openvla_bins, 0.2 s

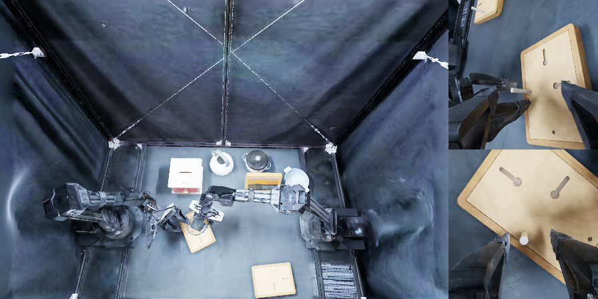R -94 336 1153, -21 74 64, -91 -39 15, 40. L -177 332 1096, 77 60 23, -61 58 55, 64. Camera 1235, 2 -45 -89

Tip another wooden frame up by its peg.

128 129 130 128 128 128 158 128 128 128 128 128 128 253
